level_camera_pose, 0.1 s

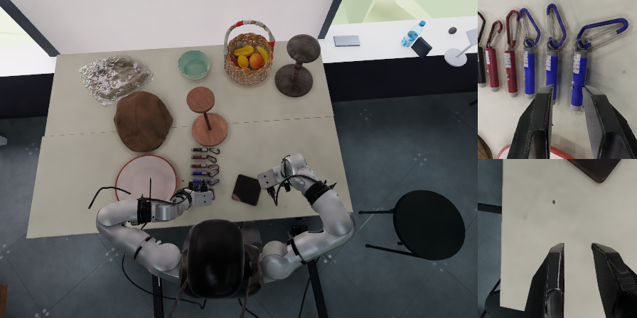R 146 857 190, -8 100 -4, -31 1 95, 22. L -146 938 174, 25 85 46, 4 46 -88, 22. Camera 989, 1 95 30, 100 -1 0
R536714297492600496469501595022 L464735293525585546504546412022

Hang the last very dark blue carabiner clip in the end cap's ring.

L462728293528591531504531405023
